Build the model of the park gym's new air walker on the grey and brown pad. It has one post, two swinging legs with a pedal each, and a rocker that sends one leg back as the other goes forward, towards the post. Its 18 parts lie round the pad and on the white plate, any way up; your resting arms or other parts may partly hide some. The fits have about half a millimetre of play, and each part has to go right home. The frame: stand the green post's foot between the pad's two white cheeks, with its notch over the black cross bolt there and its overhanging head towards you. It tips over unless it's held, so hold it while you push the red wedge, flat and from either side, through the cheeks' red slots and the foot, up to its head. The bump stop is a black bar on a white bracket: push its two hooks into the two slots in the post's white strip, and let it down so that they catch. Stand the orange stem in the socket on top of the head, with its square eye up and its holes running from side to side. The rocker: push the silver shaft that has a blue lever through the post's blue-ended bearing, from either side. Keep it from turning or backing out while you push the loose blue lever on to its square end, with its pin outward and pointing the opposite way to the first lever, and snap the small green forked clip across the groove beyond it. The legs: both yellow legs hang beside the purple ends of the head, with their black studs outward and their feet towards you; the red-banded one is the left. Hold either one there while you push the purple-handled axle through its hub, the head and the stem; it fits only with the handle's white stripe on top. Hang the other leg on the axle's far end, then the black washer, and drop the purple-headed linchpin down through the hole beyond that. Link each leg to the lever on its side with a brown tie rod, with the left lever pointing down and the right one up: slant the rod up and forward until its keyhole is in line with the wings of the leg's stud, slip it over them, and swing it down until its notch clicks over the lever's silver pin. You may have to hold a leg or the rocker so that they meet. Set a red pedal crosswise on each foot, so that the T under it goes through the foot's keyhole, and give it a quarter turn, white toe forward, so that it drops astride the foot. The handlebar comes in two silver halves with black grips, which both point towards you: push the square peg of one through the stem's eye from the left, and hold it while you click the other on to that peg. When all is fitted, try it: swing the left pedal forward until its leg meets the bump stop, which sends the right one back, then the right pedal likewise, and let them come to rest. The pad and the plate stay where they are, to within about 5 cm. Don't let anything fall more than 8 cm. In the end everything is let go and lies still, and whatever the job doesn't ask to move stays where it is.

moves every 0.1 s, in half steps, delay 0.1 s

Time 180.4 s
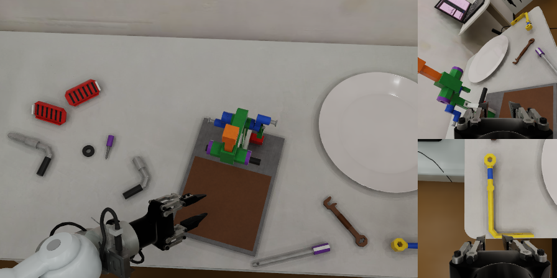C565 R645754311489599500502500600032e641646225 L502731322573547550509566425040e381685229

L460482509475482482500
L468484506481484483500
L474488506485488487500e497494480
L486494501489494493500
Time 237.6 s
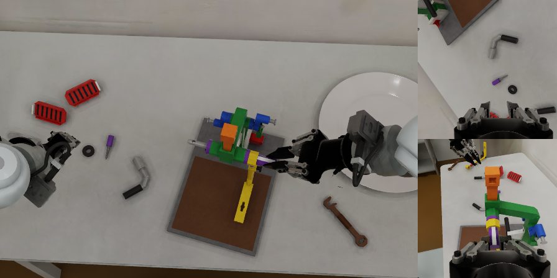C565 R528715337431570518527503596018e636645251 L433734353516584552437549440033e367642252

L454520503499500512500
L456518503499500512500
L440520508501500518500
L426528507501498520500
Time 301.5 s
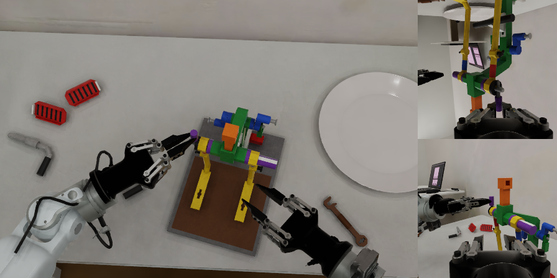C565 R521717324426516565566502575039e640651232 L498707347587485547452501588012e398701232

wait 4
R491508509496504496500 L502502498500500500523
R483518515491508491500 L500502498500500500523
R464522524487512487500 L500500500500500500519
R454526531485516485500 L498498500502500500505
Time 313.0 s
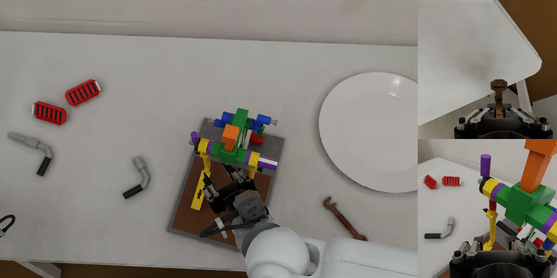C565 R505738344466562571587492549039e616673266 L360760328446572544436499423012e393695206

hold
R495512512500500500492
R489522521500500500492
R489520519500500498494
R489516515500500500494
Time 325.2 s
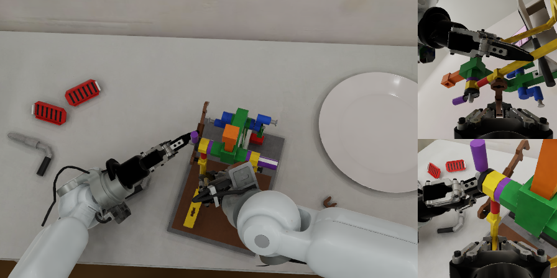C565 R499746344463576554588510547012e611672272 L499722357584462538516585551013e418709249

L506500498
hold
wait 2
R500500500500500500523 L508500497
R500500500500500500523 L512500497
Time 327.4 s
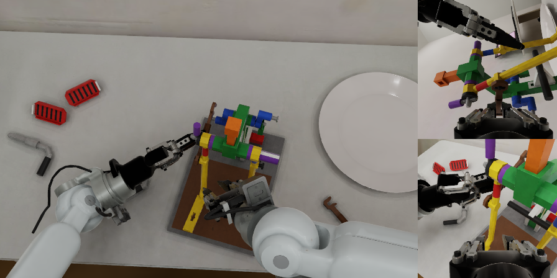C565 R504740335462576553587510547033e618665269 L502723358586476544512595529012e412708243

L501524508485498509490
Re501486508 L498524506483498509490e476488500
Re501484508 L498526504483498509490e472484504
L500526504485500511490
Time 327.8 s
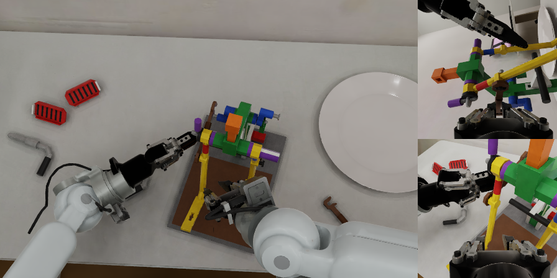C565 R504740335463576554588510547033e618664270 L502724359586482547510598520012e410707242

L500528506485500511490
L498530504483500511490
L496532502483500511490e476484506
L496532502483498509490e472482508
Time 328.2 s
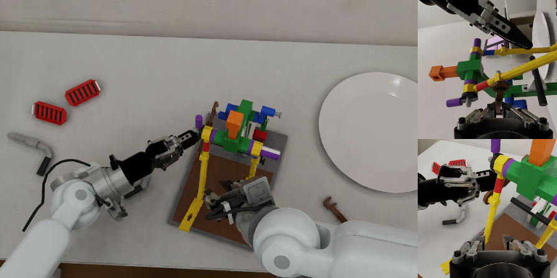C565 R504740335463576554588510547033e618664270 L503725359587489547507599510013e407705242

L498534502485498511490
L498534502485498511490
L496536500483500511490
L496538498483500511490e477482510
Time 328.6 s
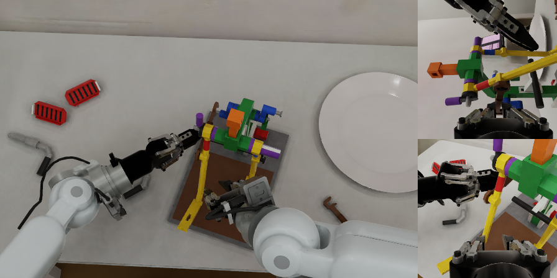C565 R504740335463576554588510547033e618663270 L503725360587495548505600501013e403702243

L496536498489500511490e481484511
L496536498495500510490
L496534500497498508490
L494536500497498508490
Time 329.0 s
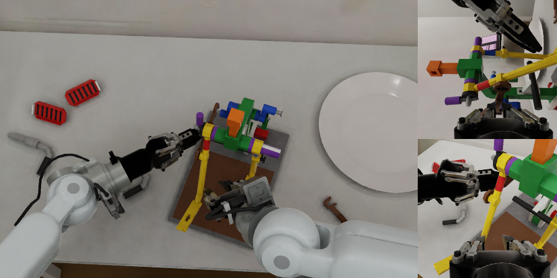C565 R504740335463576554588510547033e618663270 L503725360588498548504600497013e401700245

L494536500495498508490
L494536498495498508490
L494536498495498508490
L494536498497498508490
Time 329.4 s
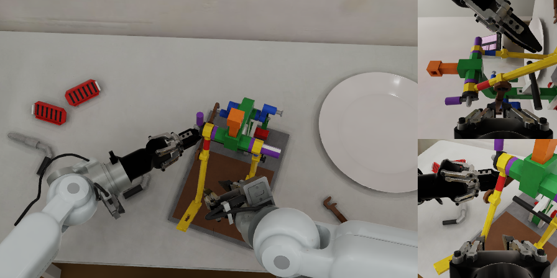C565 R504740335463576554588510547033e618663270 L503725360588498548504600497013e401700245

L494536500497498508490
L494536500495498508490
L494536498495498508490
L494536498495498508490
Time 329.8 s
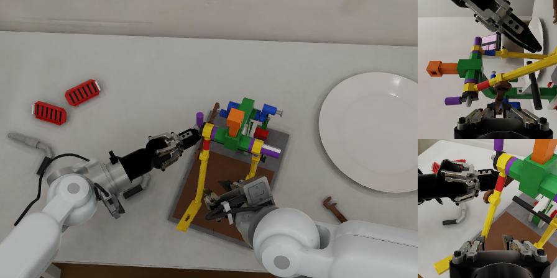C565 R504740335463576554588510547033e618663270 L503725360588498548503600497013e401700245

L494536498495498508490
L496536504493498509490
L499536510490498507490
L499536514491498509490
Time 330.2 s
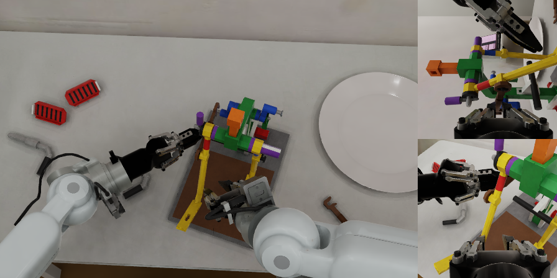C565 R504740335463576554588510547033e618663270 L503726360588499548503600496013e400700245

L499536516491498509490e495490522
L499536516489500509490e492486527
L499538514489500509490
L497538512491498509490
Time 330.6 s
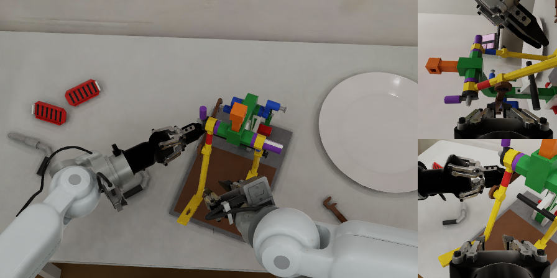C565 R504740335463576554588510547033e618663270 L504726363588501548503600492013e400699249

L497538510491498509490
L494538506489498509490e491488515
L494540502489498509490e487484515
L492540499491500511490
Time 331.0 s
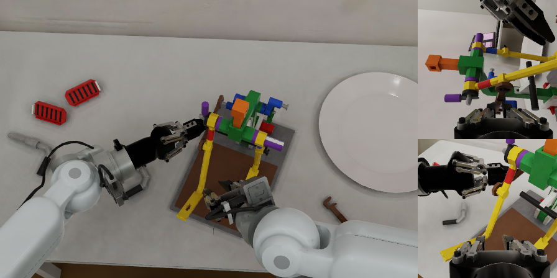C565 R504740335463576554588510547033e618663270 L505726365588504547503599488014e400698251

L492542499491500511490
L492542499489498511490
L492542497489498511490
L492540497493498511490e490490507
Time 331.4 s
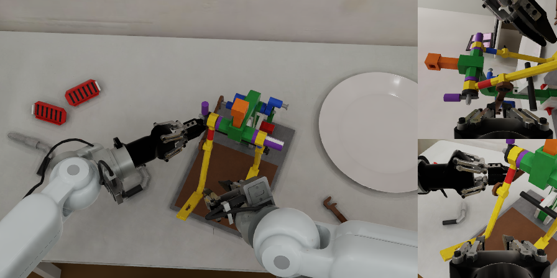C565 R504740335463576554588510547033e618663270 L505727365588506547501599484014e399696253

L492538499495498508490e492492507
L492538499495498508490
L492538499494498506490
L492538499495498508490
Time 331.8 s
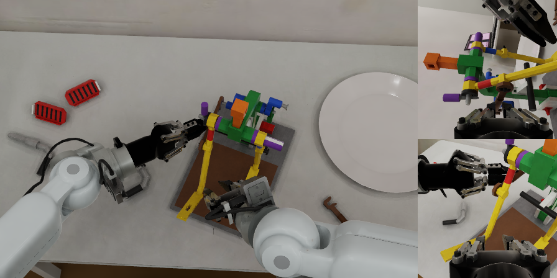C565 R504740335463576554588510547033e618663270 L505727365588508547500599483014e398695254

L492538499495498508490
L492538499495498508490
L492538499495498508490
L492538499495498508490
L492538499495498508490
L492538499495498508490
L492538499495498508490
L492538499495498508490
L492538499498498506490
L492538501502500506490
L494538502502500504490
L494536502502498504490
L494536502502498506490e499494510
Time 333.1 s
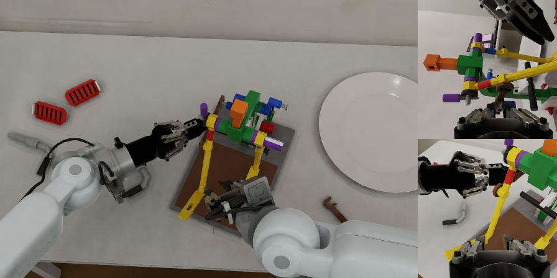C565 R504740335463576554588510547033e618663270 L505727365589504546502599488014e398696254

L494538502502498506490e499492512
L494538502502500506490
L494538504504500506490
L494538504502500506490
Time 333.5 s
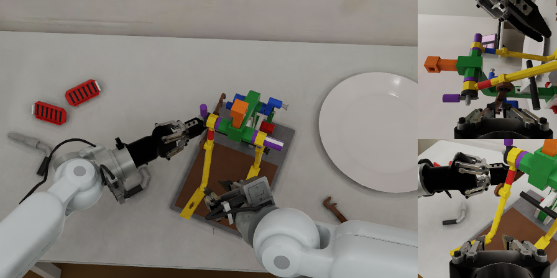C565 R504740335463576554588510547033e618663270 L506726366589500546503600493014e399695256

L494538504502498506490
L494538504502498506490
L494540504502498506490e503496514
L494540504502500506490e503494516
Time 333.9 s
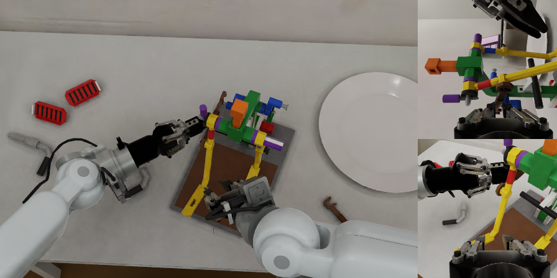C565 R504740335463576554588510547033e618663270 L506726367589496546506600498014e400696257

L494540502502500506490
L494542504502498506490
L494542504502498506490
L494542504504498506490
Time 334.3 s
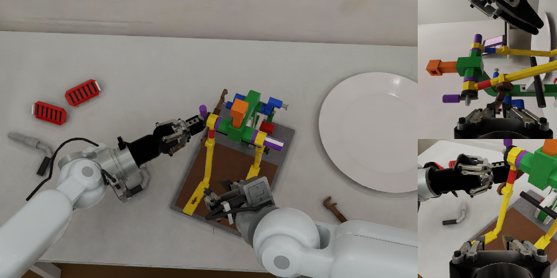C565 R504740335463576554588510547033e618663270 L507725367589491545508600504014e402695260

L494542504503500508490
L494544504503500508490e505494516
L494542506503498508490e505494516
L494542506503498508490
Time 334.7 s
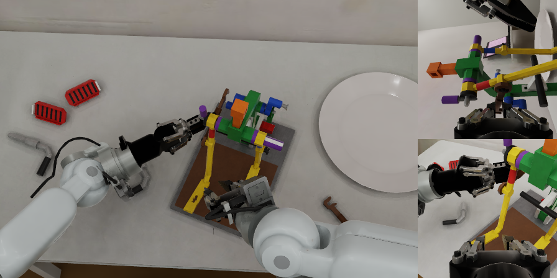C565 R504740335463576554588510547033e618663270 L507727368589488544509599509013e403695262

L496518502506500502490
L498516502506500502490
L498518502506502502490
L498518500506502502490
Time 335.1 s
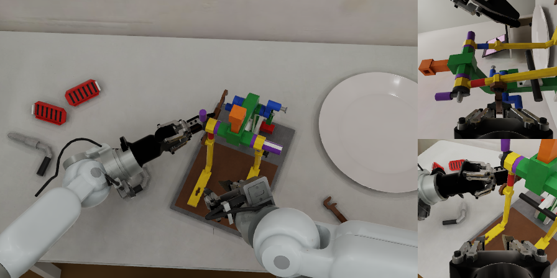C565 R504740335463576554588510547033e618663270 L507728369589486543509599514013e406696264

L498520500504500502490
L498520500504500502490
L498522500506502502490
L498522502506502502490
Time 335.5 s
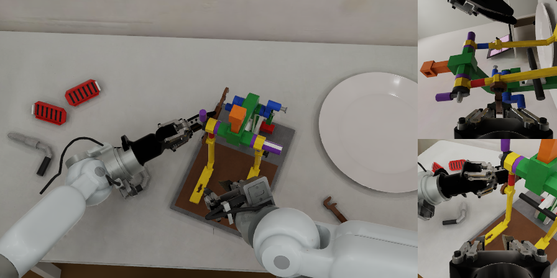C565 R504740335463576554588510547033e618663270 L507727370589481542512597520012e408696266

L498524502504500504490
L498524500504500504490
L498526500504502504490
L498526500504502504490
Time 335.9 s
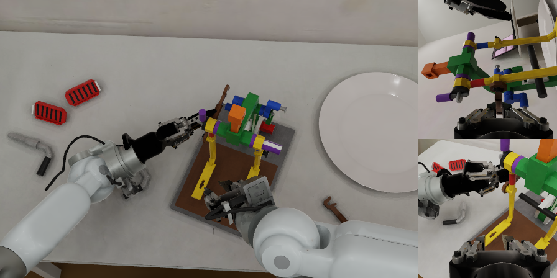C565 R504740335463576554588510547033e618663270 L508726371589477540514596525013e412697268

L498528500504500504490
L498528500504500504490
L498530500504500506490
L498530498500500506490
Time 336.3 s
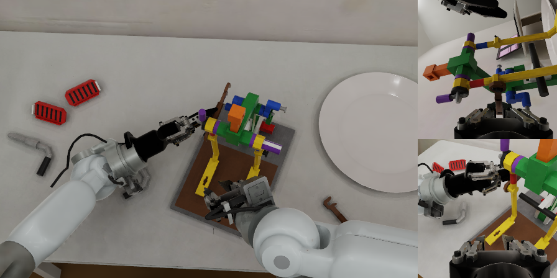C565 R504740335463576554588510547033e618663270 L508726372588472538516594531013e415697270

L498532496496500506490
L498530494496500506490
L496530494496500506490
L496530494496500506490
L498530494496500506490
L498530494496500506490
L498530494496500506490
L496530494496500506490
L496530494496500506490
L498530494497500508490
L498530494497500508490
L498530494496500506490
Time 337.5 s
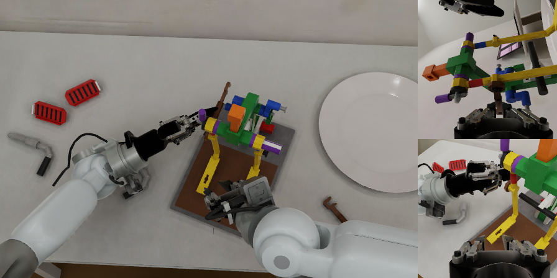C565 R504740335463576554588510547033e618663270 L508726372588472538516593532013e416697271

L496530494496500506490
L496530494496500506490
L496530494496500506490
L496530494496500506490
L498524496498500506490
L498518496
L500512498498500502490
L498508498
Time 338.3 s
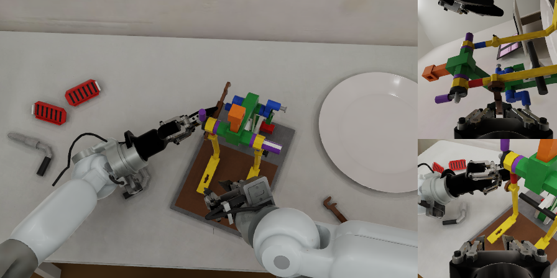C565 R504740335463576554588510547033e618663270 L508726372588472538516593532013e416697271

L500504498500500500490
L498498500
hold
hold
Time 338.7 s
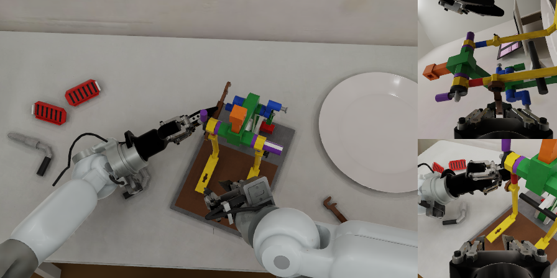C565 R504740335463576554588510547033e618663270 L508726372588472538516593532013e416697271

hold
hold
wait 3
L500502500496498500490
L500504498492498503490
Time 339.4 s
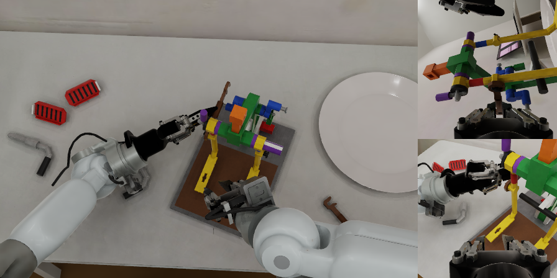C565 R504740335463576554588510547033e618663270 L508726372588472538516594531013e415697271

L500504496492498503490
L498502498492498503490
L500504498490498503490
L500502498490498503490
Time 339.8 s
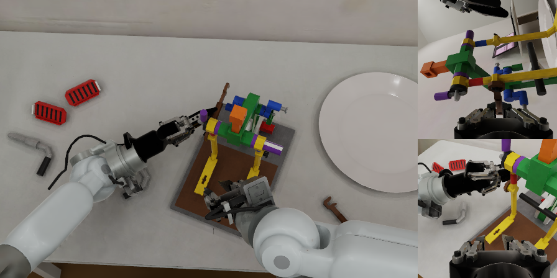C565 R504740335463576554588510547033e618663270 L508727372588476541513596526013e412697268

L500502496490498503490
L500502496490500503490
L500502496490500503490
L500502498492500503490
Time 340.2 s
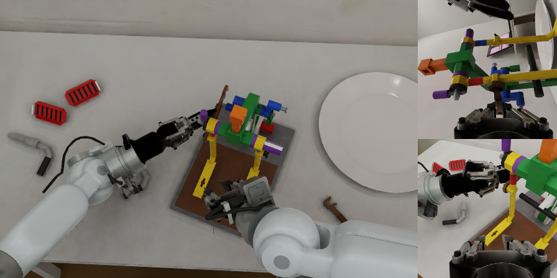C565 R504740335463576554588510547033e618663270 L507728372588482543511597519013e409697266

L502502496492500503490
L500502496490500503490
L500502496490500503490
L500502498490500503490
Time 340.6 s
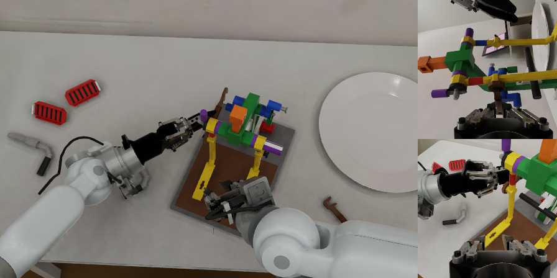C565 R504740335463576554588510547033e618663270 L507729371589486544509599513013e407696265

L502502498490500503490
L502502498492500503490
L502502496492500505490
L500504496490500505490e482486503
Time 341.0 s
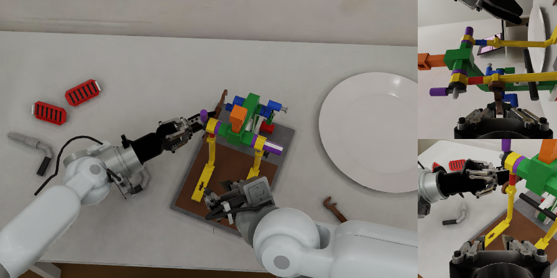C565 R504740335463576554588510547033e618663270 L507730371589491545506600507013e405695264

L500502496490500503490e484484505
L502502498492502503490
hold
hold
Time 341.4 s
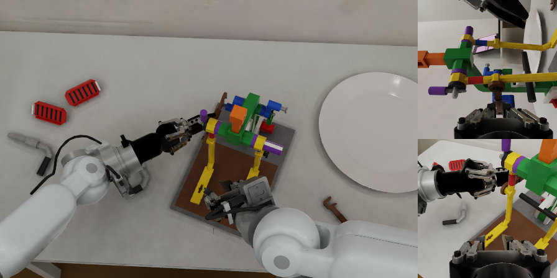C565 R504740335463576554588510547033e618663270 L507731370589496545504600501013e402693264

hold
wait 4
L500500500498500502490
L500502500496500504490
L502500500
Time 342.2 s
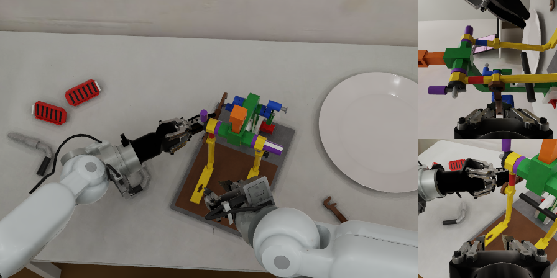C565 R504740335463576554588510547033e618663270 L507731370589498545503600500013e402693264

L502502500496500504490
L500504500494502504490
L498502500494502504490
L498504502494500504490
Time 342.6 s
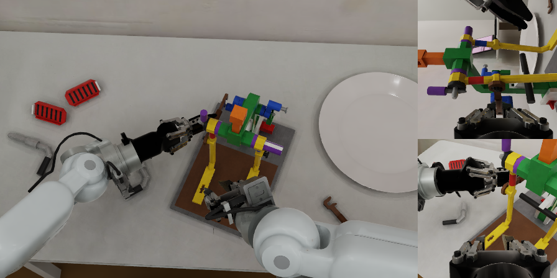C565 R504740335463576554588510547033e618663270 L507731370590500544501600497013e401692264

L500504500494500504490
L500502498494500504490e489486509
L498502500494500502490e487484509
L500504498494500504490
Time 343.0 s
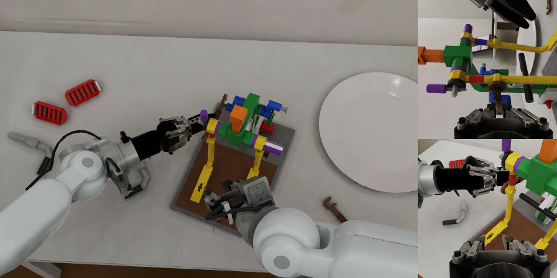C565 R504740335463576554588510547033e618663270 L507731370589503545499600494013e400691265

L502506498492500505490
hold
hold
hold
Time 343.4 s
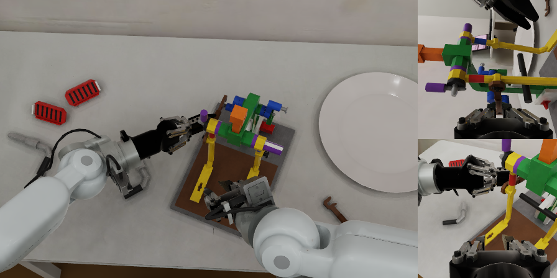C565 R504740335463576554588510547033e618663270 L507732370589506545498600491013e399690265

hold
hold
hold
hold
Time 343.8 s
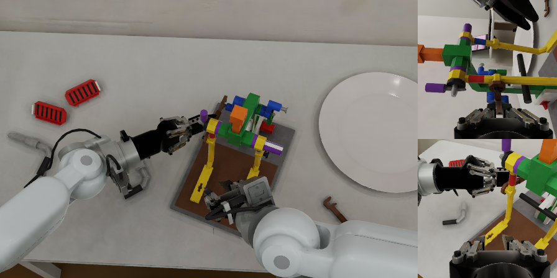C565 R504740335463576554588510547033e618663270 L507732370589507544497599490013e399689265

hold
L500502500
L500502500498500500490
L500502500496500502490
L500502500
L500502500496500502490
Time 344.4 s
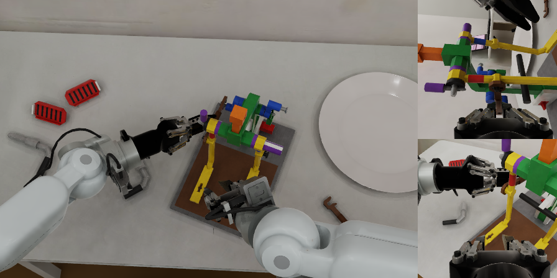C565 R504740335463576554588510547033e618663270 L507732370589508544497599489013e398689265

hold
L500502498494500502490
L500504498494500502490e493486509
Le493486511
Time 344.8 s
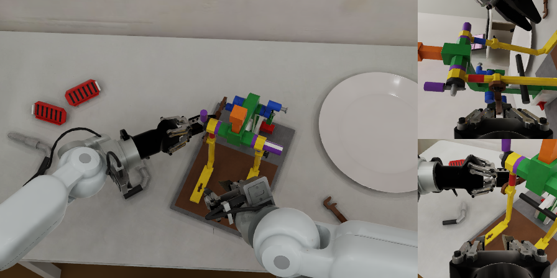C565 R504740335463576554588510547033e618663270 L507733370589510544496599486013e398689266

L502502498496502502490
L502504498494502502490
L500502500494500502490
L498502500
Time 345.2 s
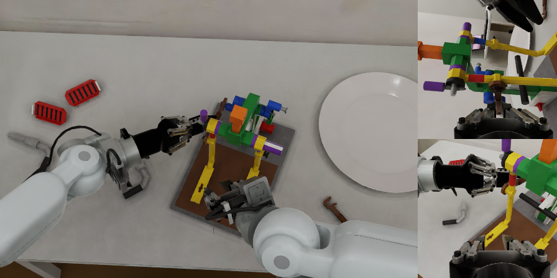C565 R504740335463576554588510547033e618663270 L507733370589512543494598484013e397687267

L500504498494500502490
L500504498494500504490
L500504498494502504490
hold
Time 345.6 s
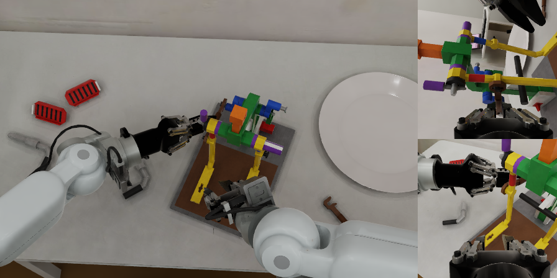C565 R504740335463576554588510547033e618663270 L507733370589515543493598481013e396687267

L500504500494500502490
L498506500494500502490
L500504498494500502490e493484511
Le495486510
